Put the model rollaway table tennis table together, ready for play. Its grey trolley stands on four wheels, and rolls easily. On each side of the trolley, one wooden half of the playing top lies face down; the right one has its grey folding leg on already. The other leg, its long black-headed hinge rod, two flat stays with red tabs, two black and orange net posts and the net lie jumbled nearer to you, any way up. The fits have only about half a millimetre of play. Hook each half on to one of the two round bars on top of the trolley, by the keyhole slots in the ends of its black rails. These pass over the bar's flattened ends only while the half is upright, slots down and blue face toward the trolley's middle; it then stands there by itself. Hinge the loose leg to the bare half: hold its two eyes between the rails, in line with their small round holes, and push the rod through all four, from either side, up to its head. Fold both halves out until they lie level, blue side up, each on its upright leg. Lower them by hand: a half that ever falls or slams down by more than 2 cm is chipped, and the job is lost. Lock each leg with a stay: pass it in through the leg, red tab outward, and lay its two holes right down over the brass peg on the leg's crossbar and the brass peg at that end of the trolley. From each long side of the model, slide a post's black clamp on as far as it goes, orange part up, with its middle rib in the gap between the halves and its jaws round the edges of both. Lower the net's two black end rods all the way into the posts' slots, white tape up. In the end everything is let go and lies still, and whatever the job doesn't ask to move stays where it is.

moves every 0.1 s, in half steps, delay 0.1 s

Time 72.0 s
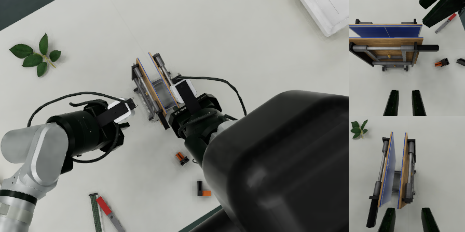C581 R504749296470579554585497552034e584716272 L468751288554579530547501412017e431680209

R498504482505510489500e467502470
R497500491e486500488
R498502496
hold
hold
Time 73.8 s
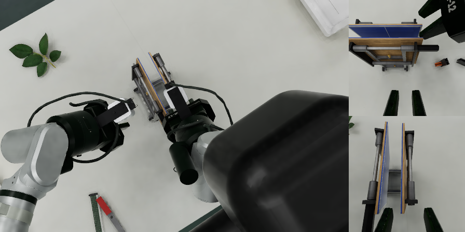C581 R502754296479579558588490547040e578717269 L468751288554579530547501412017e431680209

R499506504
R499506504
R498506506
R500508507
R500506507e496496519
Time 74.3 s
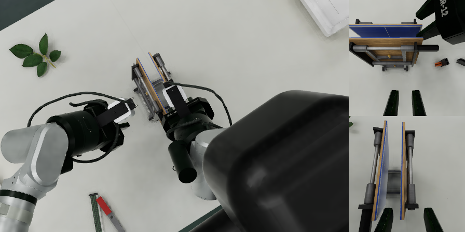C581 R502755297479579558588489547040e577716271 L468751288554579530547501412017e431680209

R500506507e497496522
R500506507
R499508504
R499508504
R499506504
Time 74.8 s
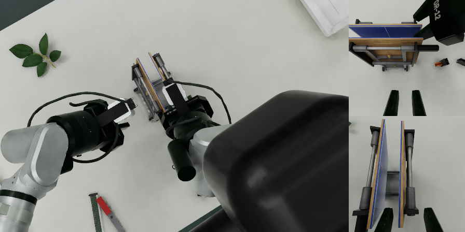C581 R501757299479579558588489547040e577716274 L468751288554579530547501412017e431680209

R500506507
R500506507e496496517
R500506507e496496519
R499502504501500498460
R502502501501500498460
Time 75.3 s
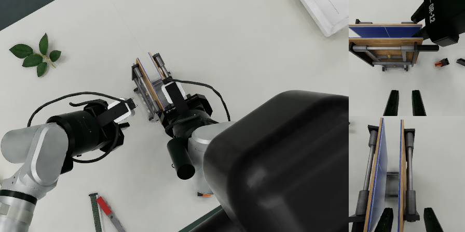C581 R501758300479579558588489547034e577715276 L468751288554579530547501412017e431680209

R501502498500500500474
R500502500500500500479
R500500500500500500479
R500500500500500500479
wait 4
R500502500
R502502501499500502490
R503504502495500507490
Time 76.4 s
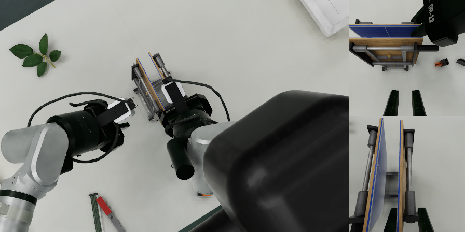C581 R501758300479578558588489547023e577715276 L468751288554579530547501412017e431680209

R508504506493500510490
R513504506492502512490
R516504509491502513490
R517504507490502515490e543494522
R519504508490502515490e545492523
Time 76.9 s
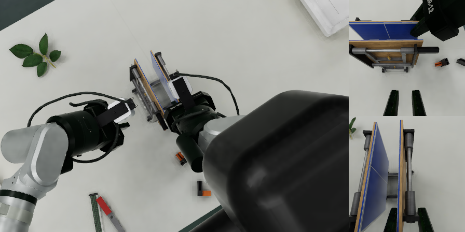C581 R502758301470579554588502547023e584715278 L468751288554579530547501412017e431680209

R519504508491500513490
R517504507491500516490
R517506507491500516490
R519506508490500515490
R519506508490502515490
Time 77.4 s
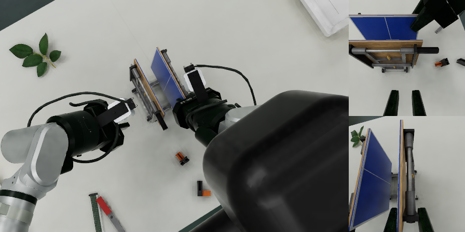C581 R505758302457577547586519546023e594713281 L468751288554579530547501412017e431680209

R517506507491502513490
R515506506492502512490
R512506503495500507490
R512506503495500507490
R512506503494502508490
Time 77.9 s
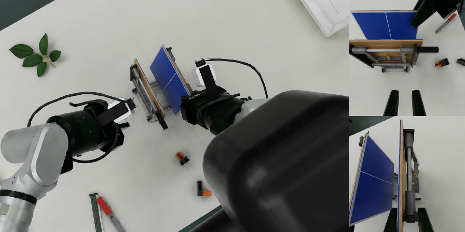C581 R507759303449575542583532545023e603711282 L468751288554579530547501412017e431680209

R514506505494502508490
R512506503494500508490
R512506503495500507490
R512506503495502507490
R511506505494502508490
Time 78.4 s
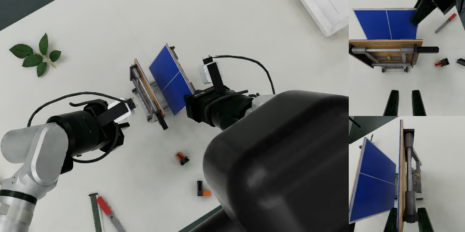C581 R508759304442572539580541543023e608709282 L468751288554579530547501412017e431680209

R511506505494500508490
R511506505494500508490
R511506505495502507490
R511506505495502507490
R509506504494500508490
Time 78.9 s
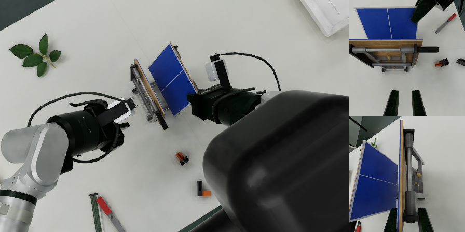C581 R510760305437569536577550541023e612707282 L468751288554579530547501412017e431680209

R509506504497500505490
R508504503
R504504501
R504504501
R504504501
R504504501
R504504501
R504502501
R504502501
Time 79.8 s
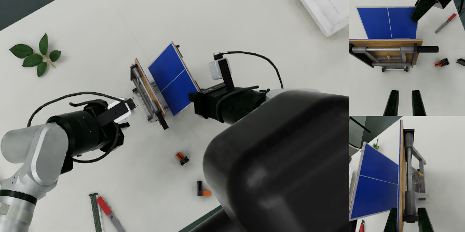C581 R510760305434567534575553540023e614706282 L468751288554579530547501412017e431680209

R503502502
R502502501
hold
hold
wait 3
R505506503494500508490
